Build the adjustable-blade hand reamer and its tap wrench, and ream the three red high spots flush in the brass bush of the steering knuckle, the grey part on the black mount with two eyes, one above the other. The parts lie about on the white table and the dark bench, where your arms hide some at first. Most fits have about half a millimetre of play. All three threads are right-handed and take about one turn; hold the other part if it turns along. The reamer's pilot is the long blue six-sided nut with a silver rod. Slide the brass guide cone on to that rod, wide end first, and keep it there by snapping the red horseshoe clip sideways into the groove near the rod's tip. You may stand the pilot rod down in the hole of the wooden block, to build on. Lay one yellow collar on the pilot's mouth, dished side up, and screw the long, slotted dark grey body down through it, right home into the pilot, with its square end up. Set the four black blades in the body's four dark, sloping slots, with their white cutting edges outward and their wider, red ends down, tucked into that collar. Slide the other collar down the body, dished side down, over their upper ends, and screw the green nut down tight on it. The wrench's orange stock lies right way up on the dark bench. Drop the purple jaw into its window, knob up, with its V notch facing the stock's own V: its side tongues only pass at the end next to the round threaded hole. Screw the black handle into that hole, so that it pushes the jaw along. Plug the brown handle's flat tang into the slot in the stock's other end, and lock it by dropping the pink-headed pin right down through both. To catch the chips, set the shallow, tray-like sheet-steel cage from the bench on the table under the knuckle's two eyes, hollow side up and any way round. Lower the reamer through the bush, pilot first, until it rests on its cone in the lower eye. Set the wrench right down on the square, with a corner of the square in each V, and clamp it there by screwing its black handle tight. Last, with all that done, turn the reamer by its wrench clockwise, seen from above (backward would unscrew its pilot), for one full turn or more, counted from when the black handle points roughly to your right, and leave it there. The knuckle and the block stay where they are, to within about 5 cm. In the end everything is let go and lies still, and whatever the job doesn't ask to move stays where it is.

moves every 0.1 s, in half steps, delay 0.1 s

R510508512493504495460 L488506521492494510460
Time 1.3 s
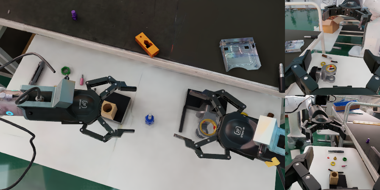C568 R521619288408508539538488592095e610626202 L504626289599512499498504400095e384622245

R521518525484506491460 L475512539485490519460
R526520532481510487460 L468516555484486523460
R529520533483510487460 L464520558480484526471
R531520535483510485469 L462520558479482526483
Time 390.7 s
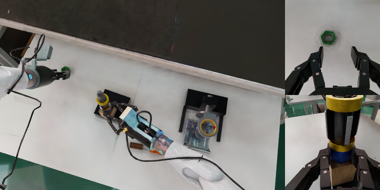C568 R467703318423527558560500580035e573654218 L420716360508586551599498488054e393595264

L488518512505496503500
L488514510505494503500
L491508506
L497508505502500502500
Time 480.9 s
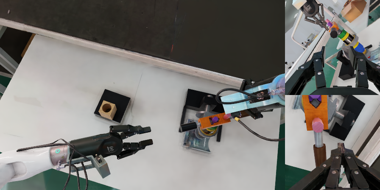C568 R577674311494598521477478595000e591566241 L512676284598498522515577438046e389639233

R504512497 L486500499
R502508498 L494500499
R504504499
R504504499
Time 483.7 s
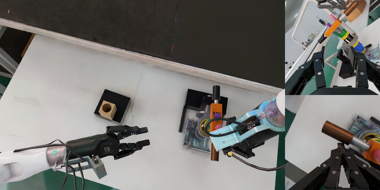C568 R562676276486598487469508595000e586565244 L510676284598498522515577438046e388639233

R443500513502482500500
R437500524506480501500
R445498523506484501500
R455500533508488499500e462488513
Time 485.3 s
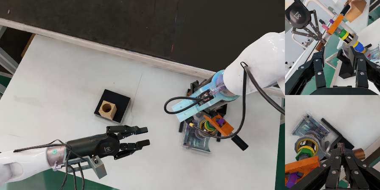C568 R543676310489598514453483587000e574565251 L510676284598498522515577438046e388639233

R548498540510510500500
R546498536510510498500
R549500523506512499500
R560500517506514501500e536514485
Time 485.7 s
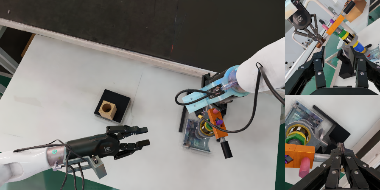C568 R552676317491597521459477588000e578566249 L510676284598498522515577438046e388639233

R556500514504512499500e534514487
R557500497502510500500
R561500488500512500500
R557498491500512500500
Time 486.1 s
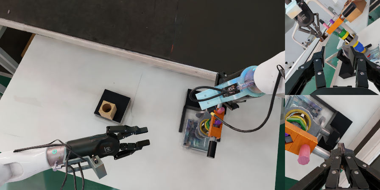C568 R563677318493597524466475591000e584568247 L510676284598498522515577438046e388639233

R551498480496512501500
R555498467494514501500
R545498471496512501500
R535498461493510503500
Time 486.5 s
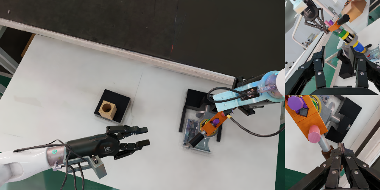C568 R574677314495597522475477594000e589568243 L510676284598498522515577438046e388639233

R537498446489510504500
R530498454491508504500
R517498450491506504500
R510498437487506507500
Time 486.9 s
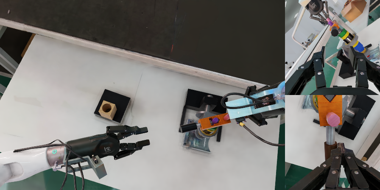C568 R580677305494598516481483597000e593568240 L510676284598498522515577438046e388639233

R508498446489506504500
R496498448487504505500
R482496436485500507500
R484498448487500507500
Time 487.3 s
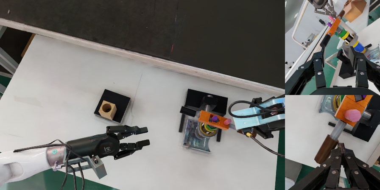C568 R581676293491599507484491598000e595567238 L510676284598498522515577438046e388639233

R475498452487496507500
R460500449485494507500
R461500456487494505500
R453498466489490504500
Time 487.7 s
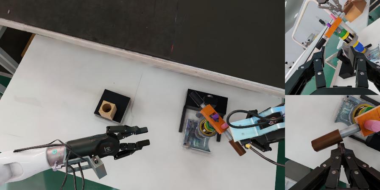C568 R576676283487599497482500598000e595567238 L510676284598498522515577438046e388639233

R439498467489484504500
R446498472491486504500e469484520
R444500484493486503500e462482524
R434496496494482501500
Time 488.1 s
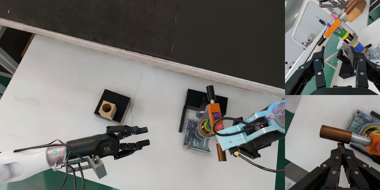C568 R567677276485598488474507596000e590566242 L510676284598498522515577438046e388639233

R439496499496484501500
R442498507500482500500
R436500516504480501500
R444500517504482501500
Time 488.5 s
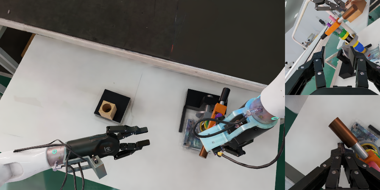C568 R555676277486598486462508592000e582565247 L510676284598498522515577438046e388639233

R450498528506486499500
R447498543510486498500
R454500537510488500500
R467500543512490500500
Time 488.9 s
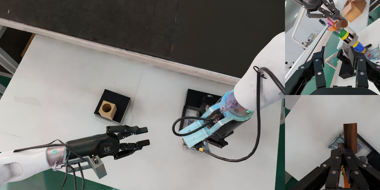C568 R545676283488599489453504588000e575564250 L510676284598498522515577438046e388639233

R470498559516492499500
R473498550514494501500
R484498554514498501500
R494498566516500501500
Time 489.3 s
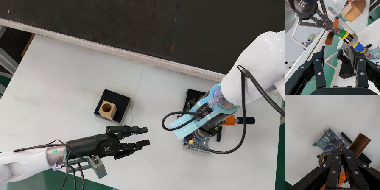C568 R540677293488599498449495586000e572564251 L510676284598498522515577438046e388639233

R497498558514502499500
R508498551514504499500
R520498561516506499500
R522498551512506500500
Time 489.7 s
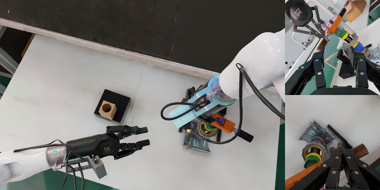C568 R541677305488599509451486586000e572564251 L510676284598498522515577438046e388639233

R531498543510508500500e524514496
R545500546512512500500e533518492
R544500537510510500500
R510500508502502500500
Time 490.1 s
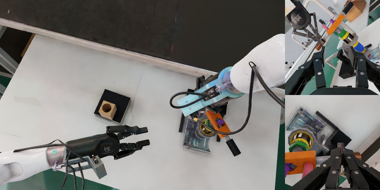C568 R548676315490598518456479588000e576566250 L510676284598498522515577438046e388639233

R482500489498496500500
R482472491
R491442498502498502500
R495406505509500502540
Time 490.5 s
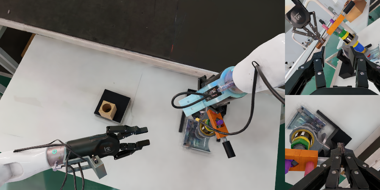C568 R548673314490598518456479587000e577564249 L510676284598498522515577438046e388639233

R496390501511498502540
R498428502506498501540
R498474502502500500532e502496498
R498498498500500500519
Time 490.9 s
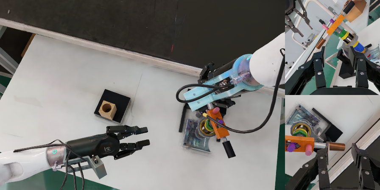C568 R547658314489597523455475586046e577556245 L510676284598498522515577438046e388639233

R498500498500500500509
hold
hold
hold
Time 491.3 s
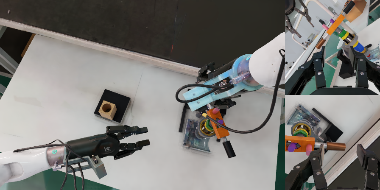C568 R547658314489597523455475586059e578557245 L510676284598498522515577438046e388639233

hold
hold
hold
hold
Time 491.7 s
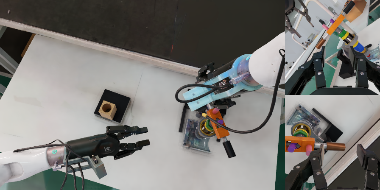C568 R547658314489597523455475586059e578557245 L510676284598498522515577438046e388639233

hold
hold
hold
hold
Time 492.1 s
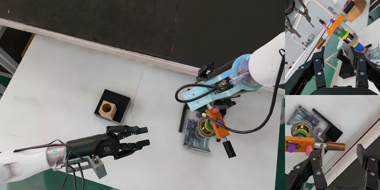C568 R547657314489597523455475586059e578557245 L509676284598498522515577438046e388639233

hold
hold
hold
hold
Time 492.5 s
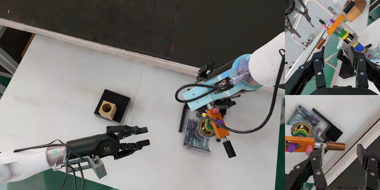C568 R547657314489597523455475586060e578557245 L509676284598498522515577438046e388639233

done
